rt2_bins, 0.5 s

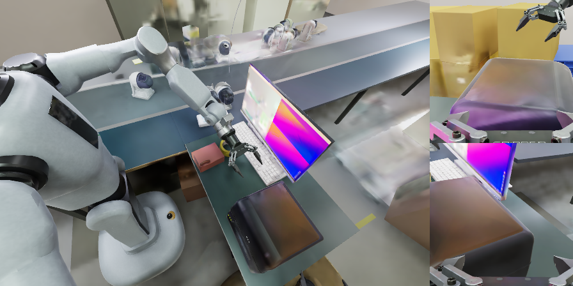R 553 -553 240, 55 65 -52, 81 -57 14, 101. L 561 -195 233, 16 -94 -32, -99 -16 -1, 101. Camera 288 -413 833, 25 55 -80, 91 -42 0

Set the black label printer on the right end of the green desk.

1 128 128 128 128 128 128 0 128 128 128 128 128 128 0
